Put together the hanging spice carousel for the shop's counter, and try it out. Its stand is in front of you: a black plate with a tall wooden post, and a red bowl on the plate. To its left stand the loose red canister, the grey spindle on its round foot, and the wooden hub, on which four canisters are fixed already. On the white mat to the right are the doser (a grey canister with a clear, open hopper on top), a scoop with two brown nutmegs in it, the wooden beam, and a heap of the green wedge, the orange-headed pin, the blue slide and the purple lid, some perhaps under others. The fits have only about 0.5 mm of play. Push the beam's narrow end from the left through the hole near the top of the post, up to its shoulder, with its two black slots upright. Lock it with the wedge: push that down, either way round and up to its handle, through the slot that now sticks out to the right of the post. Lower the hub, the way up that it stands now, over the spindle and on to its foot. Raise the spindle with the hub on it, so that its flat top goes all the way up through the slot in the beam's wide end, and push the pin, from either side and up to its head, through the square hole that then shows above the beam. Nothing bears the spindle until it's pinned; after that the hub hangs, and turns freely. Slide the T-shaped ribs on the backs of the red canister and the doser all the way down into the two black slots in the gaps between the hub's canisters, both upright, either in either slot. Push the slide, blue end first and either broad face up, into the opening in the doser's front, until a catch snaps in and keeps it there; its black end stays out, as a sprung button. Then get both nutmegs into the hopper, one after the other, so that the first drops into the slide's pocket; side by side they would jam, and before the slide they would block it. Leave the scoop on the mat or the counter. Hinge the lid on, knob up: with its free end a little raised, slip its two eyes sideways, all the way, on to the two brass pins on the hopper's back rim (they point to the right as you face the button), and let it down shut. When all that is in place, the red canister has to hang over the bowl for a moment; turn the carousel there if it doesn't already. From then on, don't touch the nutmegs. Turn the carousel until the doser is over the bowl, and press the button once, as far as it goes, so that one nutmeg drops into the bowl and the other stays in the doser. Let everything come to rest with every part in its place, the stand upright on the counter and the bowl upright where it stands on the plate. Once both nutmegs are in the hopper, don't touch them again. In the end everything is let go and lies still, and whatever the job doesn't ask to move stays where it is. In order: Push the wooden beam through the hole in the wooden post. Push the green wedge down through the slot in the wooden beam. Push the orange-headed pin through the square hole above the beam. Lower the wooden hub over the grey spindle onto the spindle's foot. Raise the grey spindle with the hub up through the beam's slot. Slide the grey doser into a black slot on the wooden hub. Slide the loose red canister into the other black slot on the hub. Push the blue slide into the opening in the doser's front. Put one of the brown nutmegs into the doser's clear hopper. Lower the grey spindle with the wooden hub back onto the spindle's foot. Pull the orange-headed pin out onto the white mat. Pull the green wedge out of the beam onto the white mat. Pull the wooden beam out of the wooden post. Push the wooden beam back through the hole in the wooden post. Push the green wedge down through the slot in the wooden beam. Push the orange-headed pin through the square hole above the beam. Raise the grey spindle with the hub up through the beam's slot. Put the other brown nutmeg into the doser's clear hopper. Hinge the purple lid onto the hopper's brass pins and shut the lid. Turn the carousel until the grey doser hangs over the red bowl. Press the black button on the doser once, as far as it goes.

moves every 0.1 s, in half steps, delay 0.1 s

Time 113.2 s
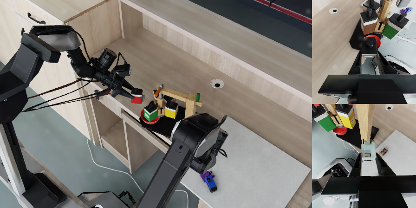C549 R532736414494558581600502506034 L477735466580558485484496401034

R430460532502492500490 L505458486502520500490
R446466524504492499490 L505466497503512497490
R451468525504494499490 L513470493503512497490
R447466528502494500490 L516474484502514500490
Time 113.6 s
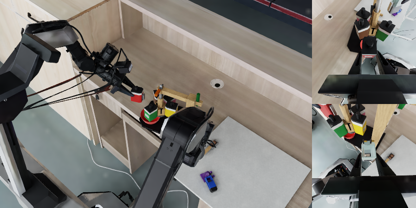C549 R522731418491558581600503509034 L478730464578559477474496403034

R431460536504490499490 L522470480502516500490
R449466527504492499490 L519474485503512497490
R459468535504494499490 L518482491501508498490
R466474537 L518492491502506500490
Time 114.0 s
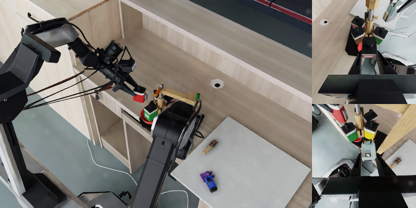C549 R512728423487560579599505513034 L481726461575559471467495406034

R465474540506494499490 L520494491502506500490
R468476535504494499490 L516498490
R481482523 L509500496
R489488523 L509500496
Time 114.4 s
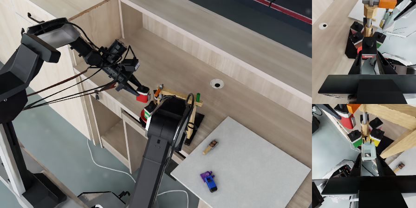C549 R507725428485559579599504515034 L484725459575559469465495406034

R496490524 L510502498
R496492524 L510502498
R495496520 L508502500
R495496520 L506500500
